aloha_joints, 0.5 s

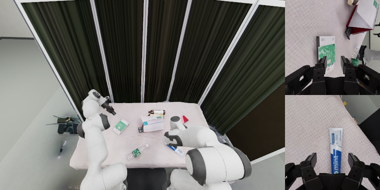R joints -13 -10 17 -161 -17 140 95, 323 -269 116, -16 -25 -95, -84 54 0, 65. L joints 26 62 -5 -54 -28 72 9, 607 364 125, -38 -71 -59, -29 -51 81, 30. Camera -111 48 1163, 70 2 -72, 4 -100 2
[0.458, 1.086, -0.083, -0.945, -0.493, 1.264, 0.151, 0.36, -0.224, -0.183, 0.298, -2.817, -0.298, 2.435, 1.662, 0.76]

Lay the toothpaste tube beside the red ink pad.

[0.455, 1.078, -0.080, -0.957, -0.489, 1.263, 0.152, 0.35, -0.213, -0.082, 0.357, -2.758, -0.371, 2.391, 1.810, 0.76]
